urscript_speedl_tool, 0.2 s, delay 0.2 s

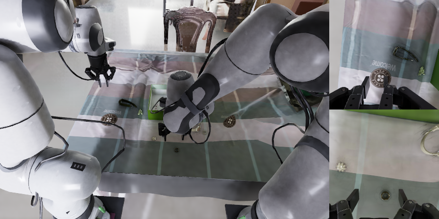R 56 746 544, -1 100 0, 100 1 9, 74. L -279 621 769, 0 100 0, 99 0 11, 30. Camera 800, 1 72 70, 100 -2 0

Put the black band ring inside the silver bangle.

speedl(in_tool([-0.024, 0.008, 0.017, -0.03, 0.02, 0.07]), a=5) # right
rq_move(41) # right
speedl(in_tool([0.000, 0.000, 0.000, 0.00, 0.00, 0.00]), a=5) # left
rq_move(168) # left
